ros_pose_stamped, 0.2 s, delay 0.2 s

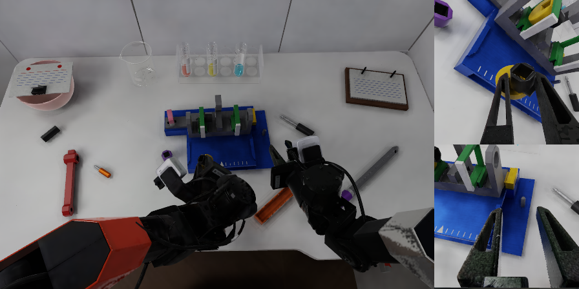R 358 -123 114, 90 27 -33, 28 -96 0, 30. L 330 41 96, 90 8 -42, 36 -67 64, 21. Camera 68 17 696, 46 -1 -89, -1 -100 0
right_pose: {position: {x: 0.3582, y: -0.1234, z: 0.1141}, orientation: {x: -0.808, y: -0.116, z: -0.572, w: 0.083}}
right_gripper: {position: 0.0296}
left_pose: {position: {x: 0.3302, y: 0.0406, z: 0.0957}, orientation: {x: 0.764, y: 0.358, z: 0.503, w: 0.186}}
left_gripper: {position: 0.0211}

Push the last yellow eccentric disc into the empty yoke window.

right_pose: {position: {x: 0.3581, y: -0.1233, z: 0.1140}, orientation: {x: -0.808, y: -0.115, z: -0.572, w: 0.083}}
right_gripper: {position: 0.0298}
left_pose: {position: {x: 0.3500, y: 0.0147, z: 0.1141}, orientation: {x: 0.738, y: 0.456, z: 0.423, w: 0.261}}
left_gripper: {position: 0.0101}
